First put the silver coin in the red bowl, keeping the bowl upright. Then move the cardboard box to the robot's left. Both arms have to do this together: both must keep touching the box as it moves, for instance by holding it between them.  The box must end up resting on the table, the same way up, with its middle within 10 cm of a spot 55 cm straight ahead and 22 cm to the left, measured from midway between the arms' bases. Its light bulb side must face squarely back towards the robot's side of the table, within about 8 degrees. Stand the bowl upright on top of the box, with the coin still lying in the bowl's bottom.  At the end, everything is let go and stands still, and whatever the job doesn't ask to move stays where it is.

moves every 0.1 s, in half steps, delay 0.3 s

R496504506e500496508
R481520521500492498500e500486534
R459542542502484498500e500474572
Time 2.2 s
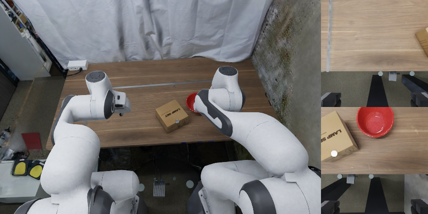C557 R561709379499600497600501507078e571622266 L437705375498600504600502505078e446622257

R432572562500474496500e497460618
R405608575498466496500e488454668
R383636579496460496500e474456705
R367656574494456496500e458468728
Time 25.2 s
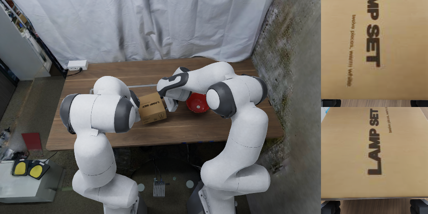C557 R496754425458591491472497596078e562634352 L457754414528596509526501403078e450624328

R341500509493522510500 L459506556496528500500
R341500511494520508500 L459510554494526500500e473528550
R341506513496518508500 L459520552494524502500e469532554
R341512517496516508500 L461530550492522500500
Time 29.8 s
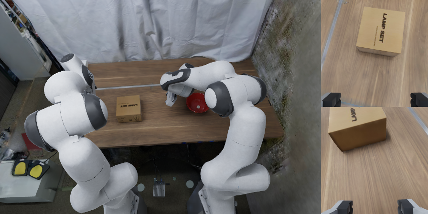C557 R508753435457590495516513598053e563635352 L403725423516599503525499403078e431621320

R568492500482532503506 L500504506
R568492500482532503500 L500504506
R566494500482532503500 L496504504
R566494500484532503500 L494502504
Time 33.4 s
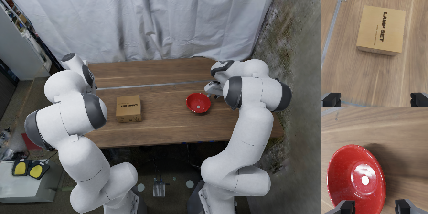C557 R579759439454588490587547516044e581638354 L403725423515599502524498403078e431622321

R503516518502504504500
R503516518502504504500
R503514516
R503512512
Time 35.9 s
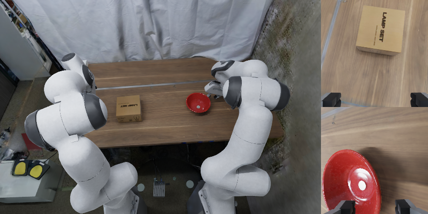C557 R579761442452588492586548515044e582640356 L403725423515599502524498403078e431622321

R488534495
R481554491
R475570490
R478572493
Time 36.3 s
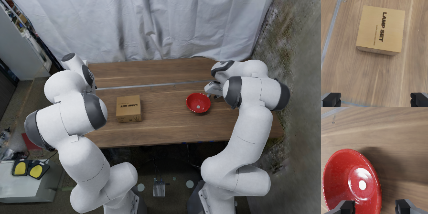C557 R579762441453588492586548515044e582640357 L403725423515599502524498403078e431622321

R482566497500500500500
R486554503
R490544505
R492530508500500500460
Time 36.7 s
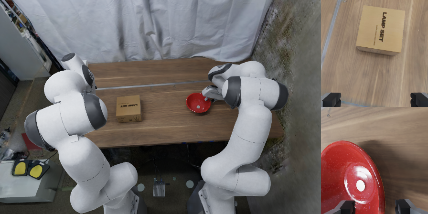C557 R575769438452588492586548514044e582642358 L403725423515599502524498403078e431622321

R496522508500500500460
R497518510500500500470
R497516510500500500492
R497516510500498500492
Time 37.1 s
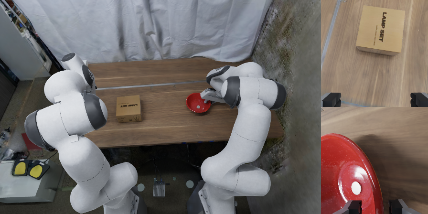C557 R574773438452588493587548514009e582643360 L403725423515599502524498403078e431622321

R497516510500498500492
R495496510
R493478510
R490446507
R488414507
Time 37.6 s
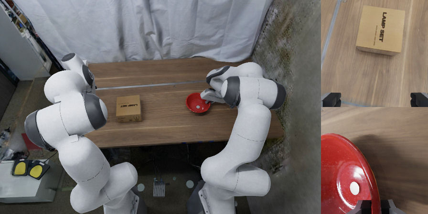C557 R574773438452588493587548514008e582643360 L403725423515599502524498403078e431622321

R488398501
R490392495
R495416490494502500492
R501446482492502498492
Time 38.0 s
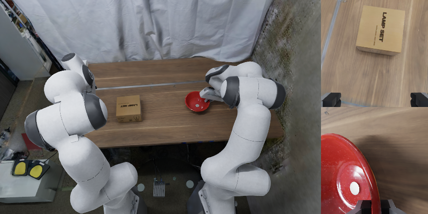C557 R572767440452588494586548516008e581641358 L403725423515599502524498403078e431622321

R503470478492502498492
R505484476492500498492
R507486478492500498492
R507484482492500498492
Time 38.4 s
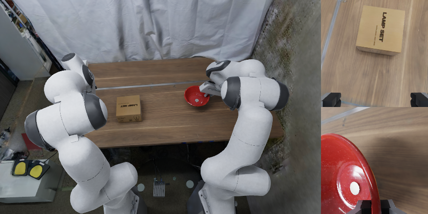C557 R571759441451587495586549516008e579637354 L403725423515599502524498403078e431622321

R507482486494500498492
R505484490
R502488492
R500496494
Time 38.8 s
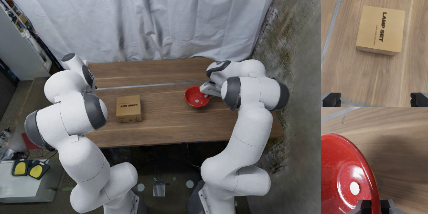C557 R571758440451587493586549514008e579637354 L403725423515599502524498403078e431622321

hold
R500504500
R500506502
R502504504
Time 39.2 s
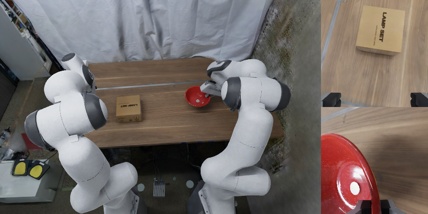C557 R571756438452587492586548514008e579635352 L403725423515599502524498403078e431622321

R502504504
R500504504
R500504504
R500504504
R500504504
R500504504
R500504504
R500504504
R500504504
R500504504
R500502504
R500502504
R500500506
R500500506
R500500504
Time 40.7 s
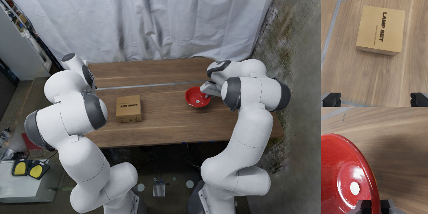C557 R571757438452587492586548514008e579636352 L403725423515599502524499403078e431622321

hold
hold
R480492499
R460484498
R434474496500498500492
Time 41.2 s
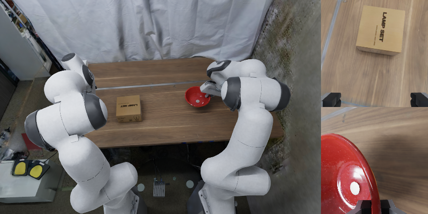C557 R571757439452587492586548514008e578636353 L403725423515599502524499403078e431622321

R416464495
R408454491500500500492
R409448487500500500492
R411446483
R413450479502500500492
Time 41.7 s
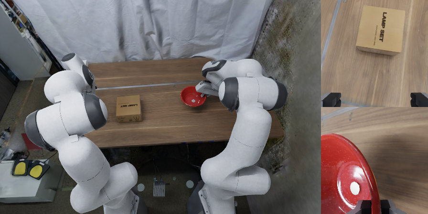C557 R561755440452587490586549516008e576635352 L403725423515599502524499403078e431622321

R413454475
R413458473500500500492
R413462473
R413464475500500500492
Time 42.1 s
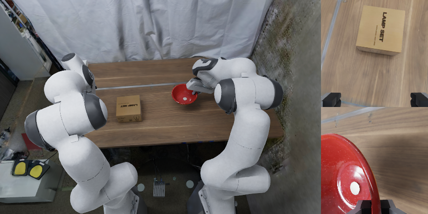C557 R547750440453588490586548519008e571633351 L403725423515599502524499403078e431622321

R411466475
R411468475502500500492
R411472477
R411474479500500500492
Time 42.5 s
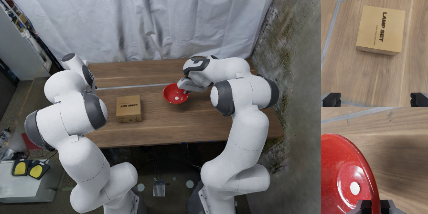C557 R533746439453588488585548521008e567632349 L403725423515599502524499403078e431622321

R413476479
R413478483500500502492
R413480487
R410484491500500502492
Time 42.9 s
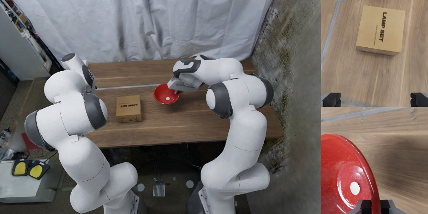C557 R518744437454588487585548522008e563631348 L403725423515599502524499403078e431622321

R408488493
R406494494500500500492
R406500496500498500492
R406502498
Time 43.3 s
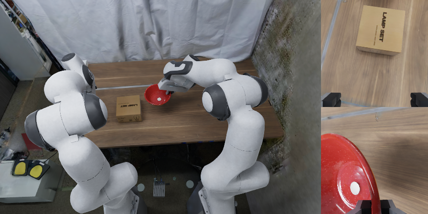C557 R505742435454588487584548524008e559632348 L403725423515599502524499403078e431622321

R408504501
R408504503500498500492
R408502503
R408502503
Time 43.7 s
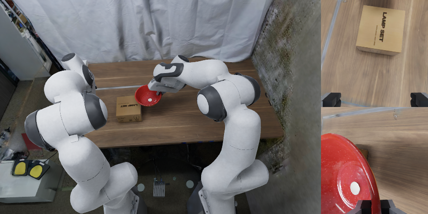C557 R490742433454588486584548526008e554634349 L403725423515599502524499403078e431622321

R408500503500498500492
R406500502
R408506503
R414512505
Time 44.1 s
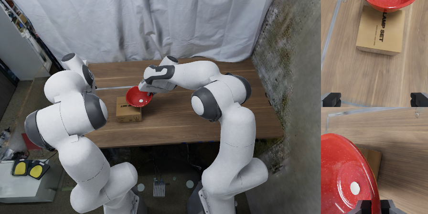C557 R476742433454588485583548528008e549637351 L403725423515599502524499403078e431622321

R436514506500500500492
R455524507
R471530508
R479532509
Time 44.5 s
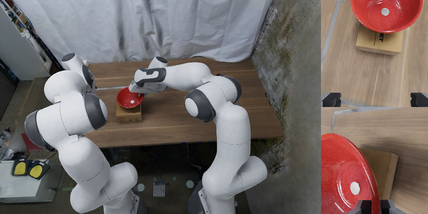C557 R463743432455588484583548529008e544641354 L403725423515599502524499403078e431622321

R482528507
R486518507
R488512505
R492510506
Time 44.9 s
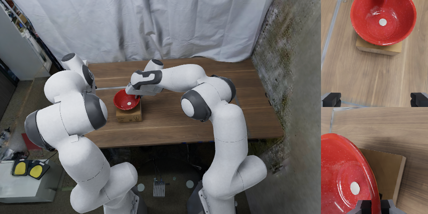C557 R459749432455588484583548529008e542645356 L403725423515599502524499403078e431622321

R494510504
R496512504
R496518504
R496522504
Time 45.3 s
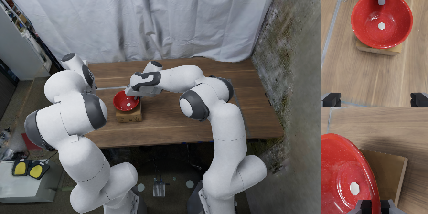C557 R458751432455588484583548529008e541646357 L403725423515599502524499403078e431622321

R496522502
R496520502
R496520500
R496520500
R496520500
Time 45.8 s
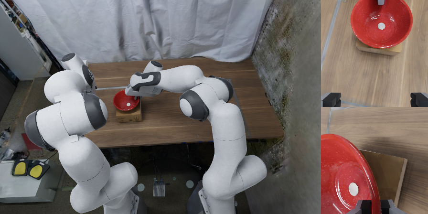C557 R458751433455588484583548529008e541646357 L403725423515599502524499403078e431622321

R496520500
R496520500
R496520500
R496520500500502500536
R496520500500502500536
R496518500500502500531
R496510500500500500510
R498496502
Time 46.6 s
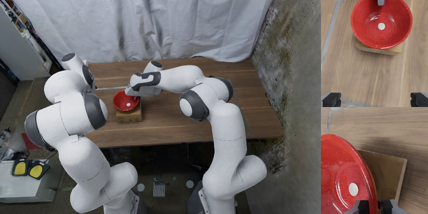C557 R458752432455588485583548529034e540647358 L403725423515599502524499403078e431622321

R500488504
R502486502
R512474503
R522460501
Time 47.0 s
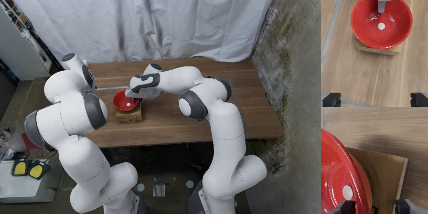C557 R458755433455588485583548529044e540649359 L403725423515599502524499403078e431622321

R540428506
R556400507
R560376504
R560366500
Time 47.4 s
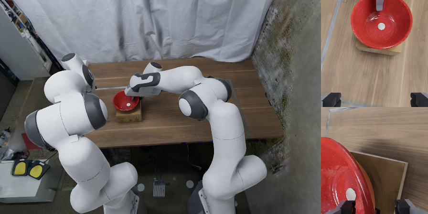C557 R458751435454588486583548529044e541647358 L403725423515599502524499403078e431622321

R547380489
R533402482
R523442477
R519474477494500496500
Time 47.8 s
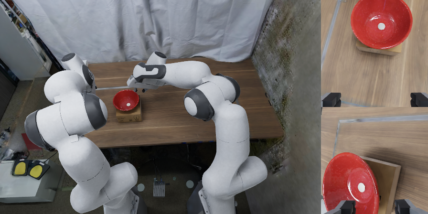C557 R464733439453587486582549529044e545641354 L403725423515599502524499403078e431622321

R517496479494500496500
R519504481494500496500
R517504481
R517502483
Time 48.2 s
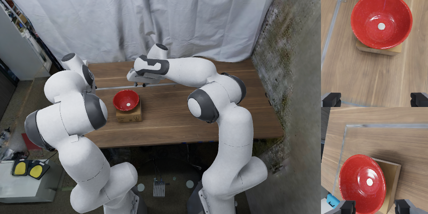C557 R465726438453587486582549529044e547637351 L403725423515599502524499403078e431622321

R517498487
R513494489
R508492492
R502494494
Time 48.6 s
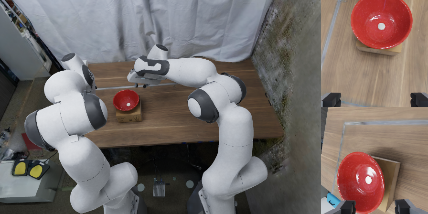C557 R466727437454587484583548528044e547636350 L403725423515599502524499403078e431622321

R500498498
hold
R498502502
R496502502
